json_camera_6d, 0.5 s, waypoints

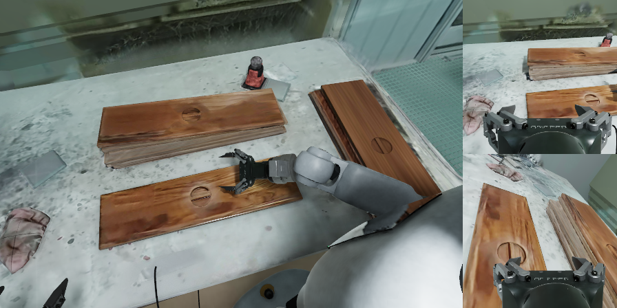R -37 56 810, -84 6 54, 0 -99 11, 89. L -326 213 429, -8 -35 93, 99 -10 5, 102. Camera 809, -1 -56 -83
{"right": {"position": [-0.037, 0.056, 0.810], "rotation": [-0.543, -0.094, -0.834, -0.003, -0.993, 0.115], "gripper": 0.089}, "left": {"position": [-0.326, 0.213, 0.429], "rotation": [-0.081, -0.930, -0.357, 0.994, -0.104, 0.046], "gripper": 0.102}}

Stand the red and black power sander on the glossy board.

{"right": {"position": [0.033, -0.108, 0.883], "rotation": [-0.551, -0.350, -0.758, 0.250, -0.935, 0.251], "gripper": 0.090}, "left": {"position": [-0.326, 0.213, 0.429], "rotation": [-0.081, -0.930, -0.357, 0.994, -0.104, 0.046], "gripper": 0.102}}
